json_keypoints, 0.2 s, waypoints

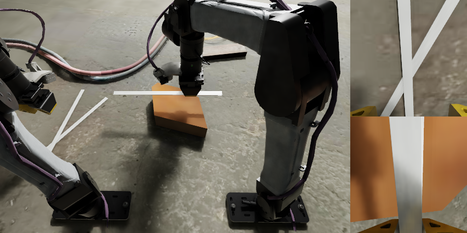R 309 -33 124, -3 -3 -100, 100 -2 -3, 14. L 236 411 119, -5 -3 -100, -10 -99 4, 47. Camera -85 3 549, 57 2 -82, 2 -100 -1
{"right": {"points": [313.2, -29.8, 243.6, 292.2, -33.0, 124.3, 326.1, -33.6, 123.1]}, "left": {"points": [241.6, 415.3, 238.6, 232.7, 377.7, 120.1, 239.2, 444.6, 117.5]}}

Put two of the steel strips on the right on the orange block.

{"right": {"points": [313.4, -54.2, 218.7, 302.6, -55.3, 98.8, 322.6, -55.3, 98.6]}, "left": {"points": [279.1, 409.9, 188.1, 274.9, 376.1, 68.4, 280.3, 441.8, 67.8]}}
